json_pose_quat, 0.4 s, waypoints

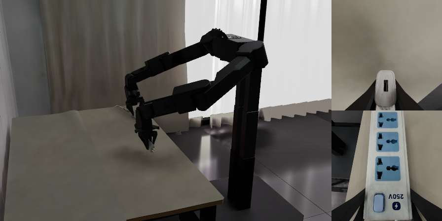R 431 -347 20, -6 64 -77, 100 7 -2, 57. L 522 187 50, -8 19 -98, -97 -23 3, 23. Camera 982 1689 803, -32 -88 -34, -94 34 0
{"right": {"position": [0.431, -0.347, 0.020], "rotation": [0.255, -0.646, -0.684, -0.223], "gripper": 0.057}, "left": {"position": [0.522, 0.187, 0.050], "rotation": [0.050, -0.778, 0.620, 0.089], "gripper": 0.023}}

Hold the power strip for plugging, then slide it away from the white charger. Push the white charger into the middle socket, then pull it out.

{"right": {"position": [0.434, -0.384, 0.030], "rotation": [0.253, -0.642, -0.686, -0.229], "gripper": 0.016}, "left": {"position": [0.531, 0.184, 0.040], "rotation": [0.092, -0.781, 0.604, 0.127], "gripper": 0.001}}
